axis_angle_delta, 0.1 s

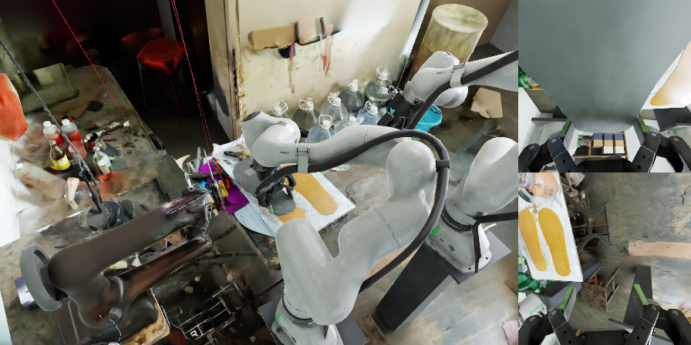R 364 -270 180, 5 41 -91, 0 -91 -41, 90. L 325 178 84, -50 -8 -86, 20 -98 -2, 89. Camera -266 591 1173, 55 -30 -78, -47 -88 1

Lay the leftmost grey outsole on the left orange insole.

right position: 0.0 0.0 0.0; rotation: 0.68 -0.40 0.62 0.1; gripper: 9.1
left position: -2.0 -2.2 -0.9; rotation: -0.19 -0.97 0.15 3.7; gripper: 7.7
